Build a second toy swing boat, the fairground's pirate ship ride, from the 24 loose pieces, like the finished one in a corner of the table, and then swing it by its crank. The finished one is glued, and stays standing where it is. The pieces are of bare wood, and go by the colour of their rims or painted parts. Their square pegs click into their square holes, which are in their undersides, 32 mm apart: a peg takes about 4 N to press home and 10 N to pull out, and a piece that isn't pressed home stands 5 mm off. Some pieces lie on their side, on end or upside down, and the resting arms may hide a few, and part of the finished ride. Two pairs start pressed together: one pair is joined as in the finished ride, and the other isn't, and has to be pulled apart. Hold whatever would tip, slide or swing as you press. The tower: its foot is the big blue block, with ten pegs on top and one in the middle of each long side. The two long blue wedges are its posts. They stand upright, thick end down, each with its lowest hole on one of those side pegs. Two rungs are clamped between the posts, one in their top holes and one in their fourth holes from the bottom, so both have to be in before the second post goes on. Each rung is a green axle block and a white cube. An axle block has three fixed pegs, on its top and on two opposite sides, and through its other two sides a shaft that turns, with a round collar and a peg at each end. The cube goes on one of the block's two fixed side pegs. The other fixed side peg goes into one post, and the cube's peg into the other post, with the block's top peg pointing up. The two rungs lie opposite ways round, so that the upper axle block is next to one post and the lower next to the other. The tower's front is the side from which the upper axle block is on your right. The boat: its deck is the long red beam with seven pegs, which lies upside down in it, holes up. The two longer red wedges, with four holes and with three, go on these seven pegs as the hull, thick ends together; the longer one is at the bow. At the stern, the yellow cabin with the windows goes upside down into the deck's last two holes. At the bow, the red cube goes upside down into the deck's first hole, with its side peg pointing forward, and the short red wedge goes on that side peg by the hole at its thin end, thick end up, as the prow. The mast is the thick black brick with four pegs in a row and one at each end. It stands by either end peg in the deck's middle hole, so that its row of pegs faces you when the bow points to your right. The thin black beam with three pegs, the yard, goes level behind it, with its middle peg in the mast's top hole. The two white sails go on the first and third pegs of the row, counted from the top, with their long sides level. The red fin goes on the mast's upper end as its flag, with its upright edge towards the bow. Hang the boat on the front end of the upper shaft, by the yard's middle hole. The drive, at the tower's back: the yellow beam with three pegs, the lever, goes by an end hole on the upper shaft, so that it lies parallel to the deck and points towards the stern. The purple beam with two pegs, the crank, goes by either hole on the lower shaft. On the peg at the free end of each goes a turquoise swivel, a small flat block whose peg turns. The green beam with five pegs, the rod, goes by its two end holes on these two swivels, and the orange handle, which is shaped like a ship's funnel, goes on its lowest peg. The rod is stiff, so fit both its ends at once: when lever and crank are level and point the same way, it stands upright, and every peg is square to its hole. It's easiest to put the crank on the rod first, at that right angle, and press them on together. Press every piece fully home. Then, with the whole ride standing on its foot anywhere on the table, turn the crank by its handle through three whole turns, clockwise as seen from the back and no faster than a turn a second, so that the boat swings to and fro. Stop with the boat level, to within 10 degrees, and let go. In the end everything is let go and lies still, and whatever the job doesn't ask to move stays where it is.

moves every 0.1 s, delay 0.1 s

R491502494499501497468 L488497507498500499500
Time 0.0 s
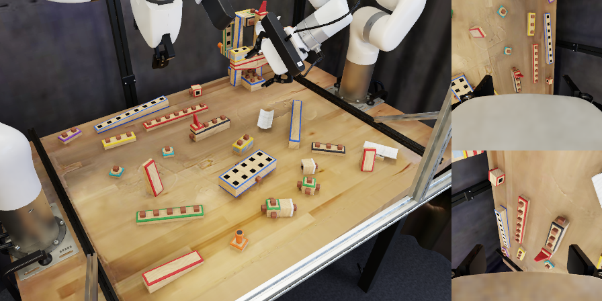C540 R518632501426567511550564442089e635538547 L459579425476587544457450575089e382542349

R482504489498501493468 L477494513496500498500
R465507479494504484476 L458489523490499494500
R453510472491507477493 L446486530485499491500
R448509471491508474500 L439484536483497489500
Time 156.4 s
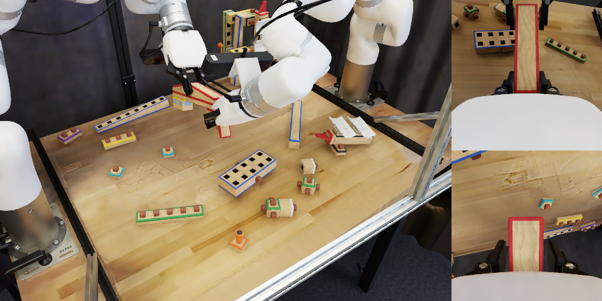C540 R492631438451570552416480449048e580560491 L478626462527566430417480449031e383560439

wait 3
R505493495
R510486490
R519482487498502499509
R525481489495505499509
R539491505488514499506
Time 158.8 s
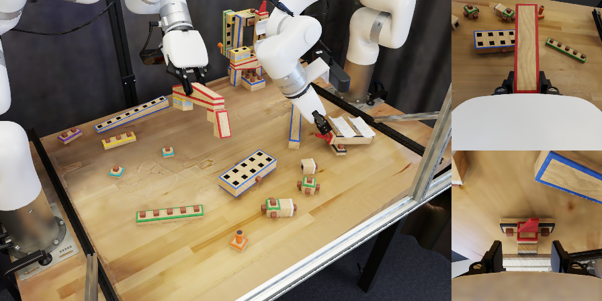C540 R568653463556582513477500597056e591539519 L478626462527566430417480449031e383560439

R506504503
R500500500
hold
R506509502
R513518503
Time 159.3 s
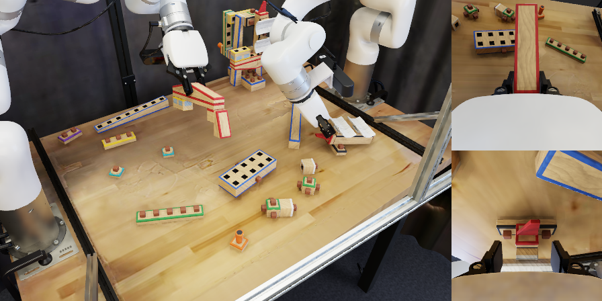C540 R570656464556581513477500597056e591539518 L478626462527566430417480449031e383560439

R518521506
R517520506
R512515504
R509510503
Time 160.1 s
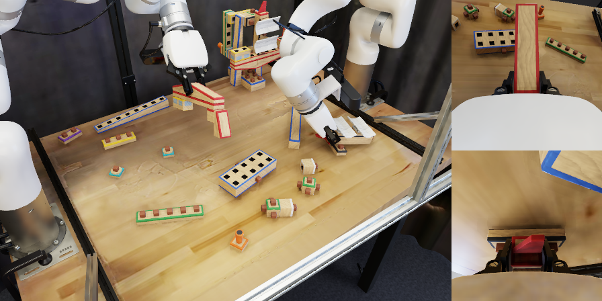C540 R577665465557581514478499598031e591540517 L478626462527566430417480449031e383560439

R500500500500500500469
R500500500500500500469
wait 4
R500489500 L503501500501503494490
R500478500 L506502499502506488490
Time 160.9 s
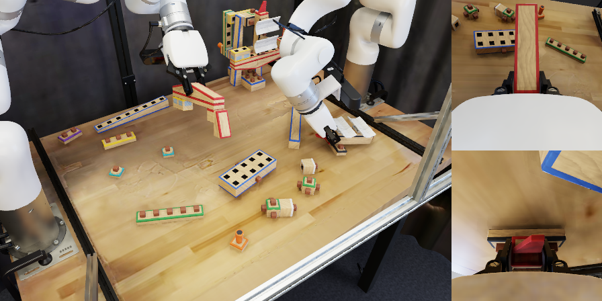C540 R577664466557581514478499597031e592539518 L478626462528566430416482449031e382561439

R495472498497496502490 L507502499504508480490
R493472497495493504490 L509502499506511474490
R487477494491482507490 L508502497507512472490
R482482492487472510490 L509501496508511471490
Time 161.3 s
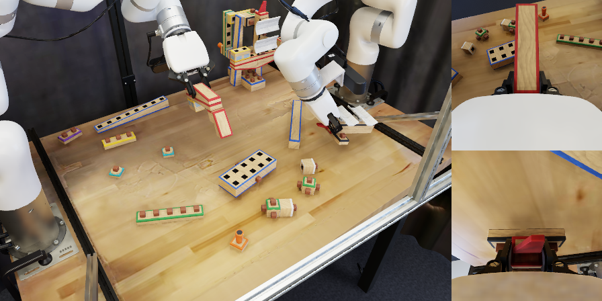C540 R575654465552584516468503595031e596537522 L482627463539561431409515462031e376565442

R482486490487467511490 L508501497509510471490
R483488492489464512490 L508501496510510471490
R486489493492462511490 L508500496511510471490
R488490494494461510490 L508500496511509471490
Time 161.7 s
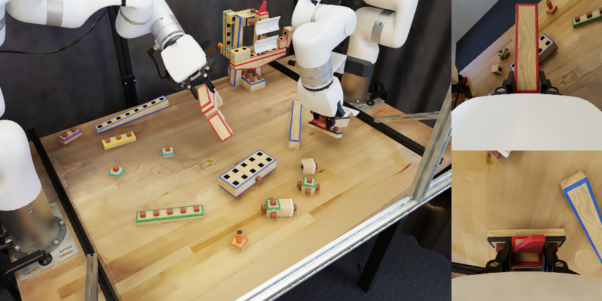C540 R567649463528593522424508565031e601535526 L485628463553552433421558482031e366574444

R488491493497461509490 L508500497512508471490
R488491494499461509490 L508500497512508471490
R488491494502461509490 L508499497513507472490
R489491495505461508490 L509500497514505472490
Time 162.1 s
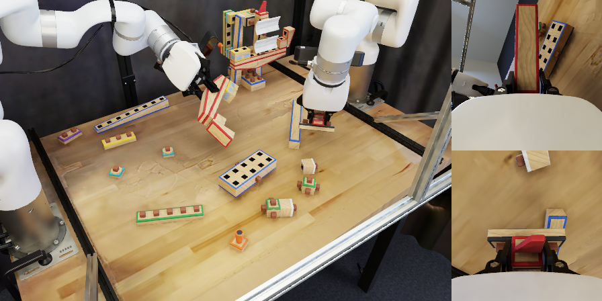C540 R561645460500596527401497510031e605535528 L489629462565540435452588506031e358588446

R490492494508461507490 L509500497515504472490
R489492494510462507490 L510500496514504472490
R489492494514463506490 L508500497511503479490
R488492495517464506490 L507500498507501486490
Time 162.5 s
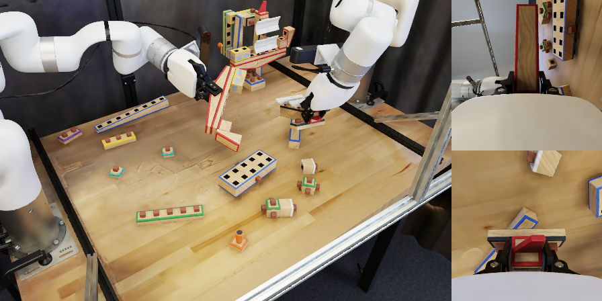C540 R555641459472590532413490452031e607535528 L493629462574526438491595529031e353603447

R488491493519465505490 L504499499504500493490
R488491493520466505490
R486490492523468505490
R485489493525470505490
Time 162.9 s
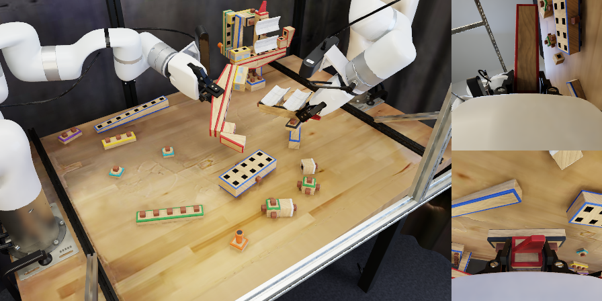C540 R548637456446577536451506413031e606535524 L494629461576522438500594534031e353608447

R484491492522476503490
R482491494520481502490
R477494498511491502490
R475498502
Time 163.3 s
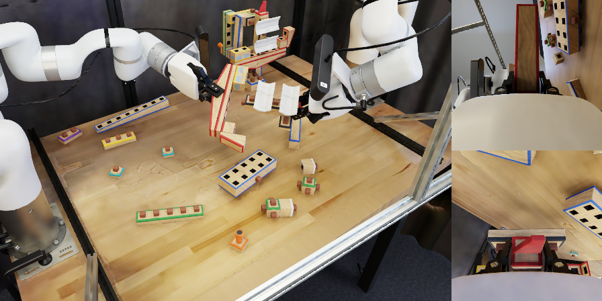C540 R541633454431562537480533408031e604536520 L494629461576522439500594534031e353608447

R483499504
R495499503
hold
hold
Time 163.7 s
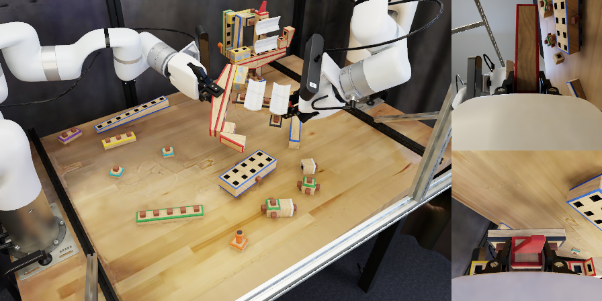C540 R535633455430561537480533408031e603537519 L494629461576522439500594534031e353607447

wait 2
Le502486501
Le504471501
L500503500e506464500
L500504500e508464500
L499503500e510465498
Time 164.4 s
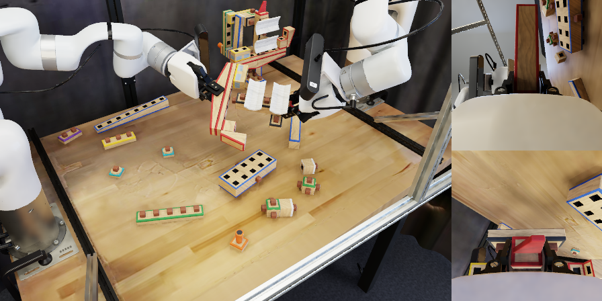C540 R535632455430561537480533408031e603537519 L494628461576521439501594534031e354597447

L499503500e512465497
L499504500e514466497
L499504500e516468496
L499503501e518469495
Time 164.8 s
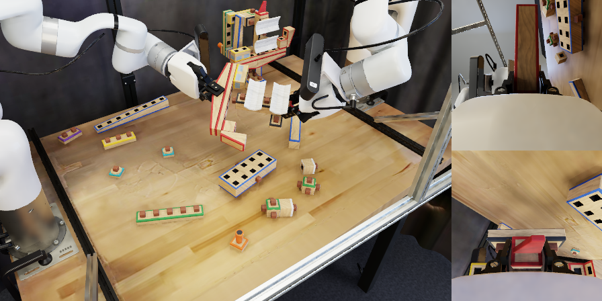C540 R535632455430561537480533408031e603537519 L494628461576521438501594534031e359583445

L499503501e520469494
L499503501e521471493
L499504502e523473493
L499503502e524474492
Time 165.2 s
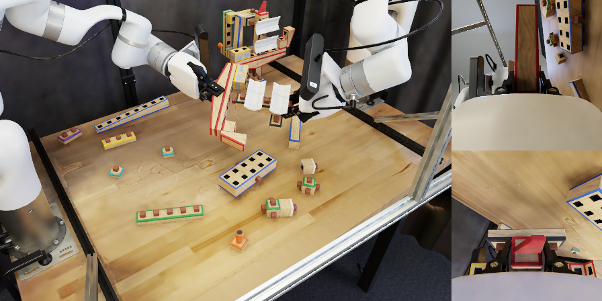C540 R535632455430561537480533408031e603537519 L494628461576521438501594534031e367571442

L499503502e526475491
L499503502e527477490
L498503502e528479490
L498503502e529481489
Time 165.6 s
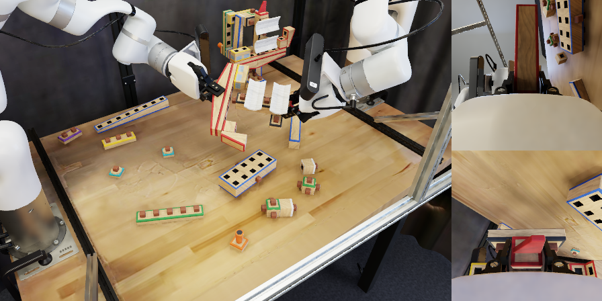C540 R535632455430561537480533408031e603537519 L495628461576521438501594533031e377561438

L498503503e530483489
L498503503e531485488
L498503503e532487488
L498503503e532490488
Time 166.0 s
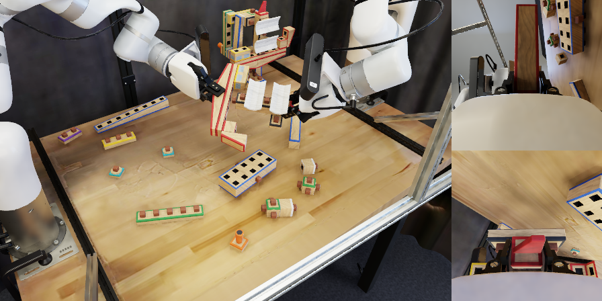C540 R535632455430561537480533408031e603537519 L495628460576521438501594533031e390554433

L497503504e533492487
L497503504e533494487
L497503505
L497502505
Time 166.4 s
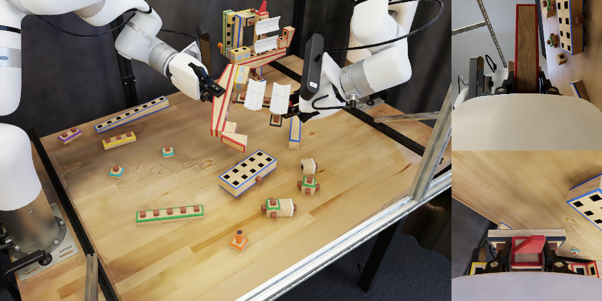C540 R535632455430561537480533408031e603537519 L495629460575521438501594533031e402550429

L498499503
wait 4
R498501500
R497501499500500501490
R495501500
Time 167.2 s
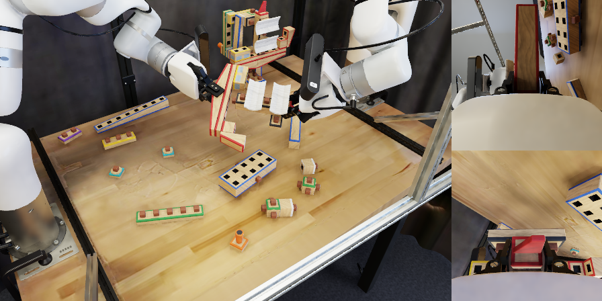C540 R535633455430561537480533408031e603537519 L494629461576522438500594534031e403550428

R494501501
R495500502
R496500501
R497500501
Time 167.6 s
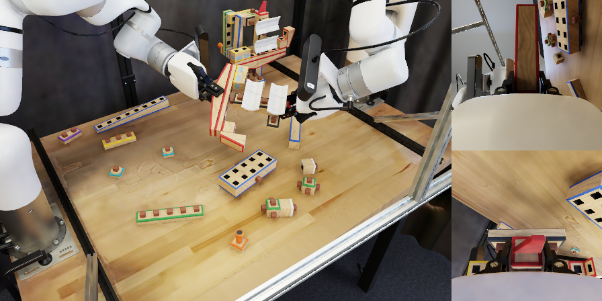C540 R534633455430561537480533408031e602537519 L494629461576522439500594534031e403550428

R497500502
R498500502
R498499502
R498499501
